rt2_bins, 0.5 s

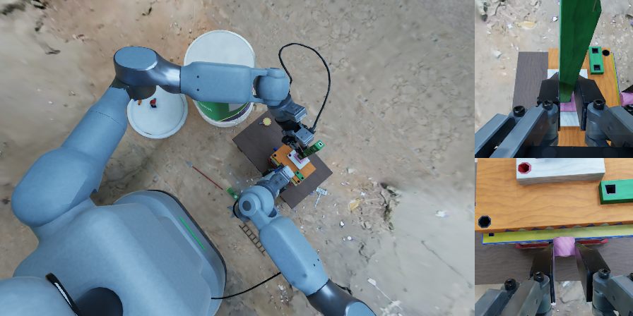R 449 -46 274, 52 1 -85, 1 -100 0, 19. L 540 -43 355, 1 -71 -70, -100 -2 0, 12. Camera 274 3 1205, 9 11 -99, 77 -64 0

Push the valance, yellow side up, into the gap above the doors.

0 133 128 128 128 128 128 213 128 128 128 128 128 128 250
